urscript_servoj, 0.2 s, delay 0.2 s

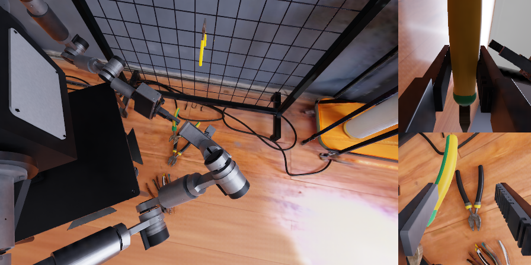R joints 138 -95 -87 -83 29 120 -14, 422 -129 349, 10 51 -86, 54 -75 -38, 42. L joints -89 -78 -44 115 -7 -34 82, 364 -34 326, 63 -71 -31, 29 -15 94, 16. Camera 317 -353 991, 16 34 -93, 93 -36 3
servoj([2.4094, -1.6665, -1.5143, -1.4448, 0.4982, 2.0998, -0.2395]) # right
rq_move(139) # right
servoj([-1.5551, -1.3572, -0.7723, 2.0061, -0.1280, -0.5860, 1.4392]) # left
rq_move(212) # left

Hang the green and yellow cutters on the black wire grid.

servoj([2.3797, -1.5677, -1.5194, -1.5664, 0.7254, 2.0924, -0.6194]) # right
servoj([-1.4945, -1.2822, -0.8170, 2.1000, -0.2650, -0.4820, 1.3266]) # left
rq_move(255) # left
